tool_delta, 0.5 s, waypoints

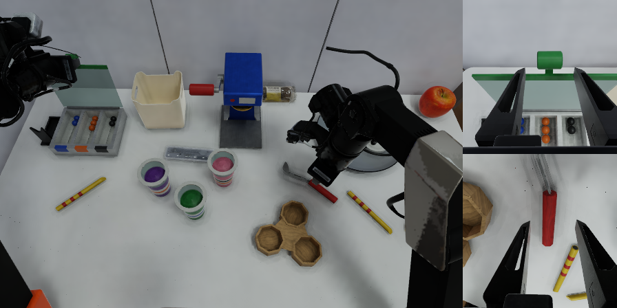R 201 594 291, -5 100 5, 66 0 75, 39. L -370 462 510, 2 51 86, 100 0 -2, 45. Camera 656, 0 86 50, 100 0 0

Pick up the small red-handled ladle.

R500498547500500501499 L501500498500500500501
